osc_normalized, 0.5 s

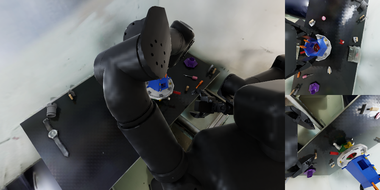R 348 -30 27, 61 33 -72, 79 -23 57, 94. L 450 134 195, 18 17 -97, 68 -74 0, 65. Camera -29 326 767, 54 -12 -83, -21 -98 1

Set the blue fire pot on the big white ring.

[0.000, 0.000, 0.000, 0.000, 0.000, 0.000, -1.00, 0.007, 0.000, -0.075, 0.003, -0.004, -0.002, 0.49]
